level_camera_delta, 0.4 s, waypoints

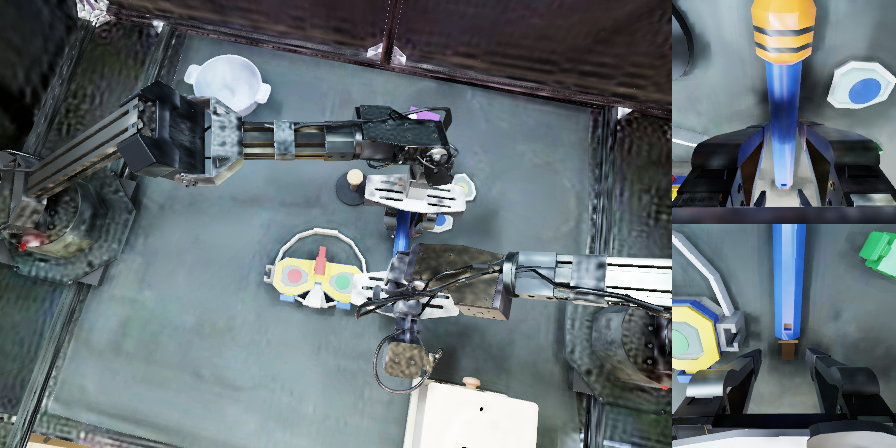R 99 698 61, -3 99 -12, 99 2 -12, 41. L 118 707 184, -3 96 -26, 99 -1 -13, 21. Camera 727, 1 96 27, 100 -1 0

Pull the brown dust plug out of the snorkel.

R504511499499500497499 L499502500500500500479
